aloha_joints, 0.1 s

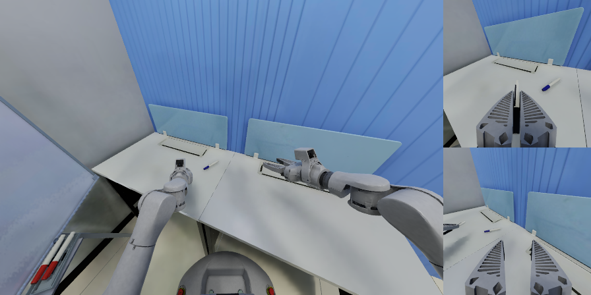R joints -78 -37 25 -145 48 -54 5, 520 -231 230, 82 34 -46, 38 -92 0, 75. L joints 62 8 10 -133 -22 60 37, 576 238 123, 83 20 -52, 16 -98 -11, 16. Base. Camera 54 23 664, 81 -1 -59, -1 -100 0
[1.082, 0.143, 0.171, -2.315, -0.376, 1.046, 0.642, 0.13, -1.360, -0.649, 0.437, -2.524, 0.830, -0.949, 0.080, 0.62, 0.000, 0.000, 0.000]

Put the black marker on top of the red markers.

[1.115, 0.170, 0.110, -2.367, -0.400, 1.073, 0.614, 0.09, -1.360, -0.649, 0.437, -2.524, 0.830, -0.949, 0.080, 0.63, 0.000, 0.000, 0.000]
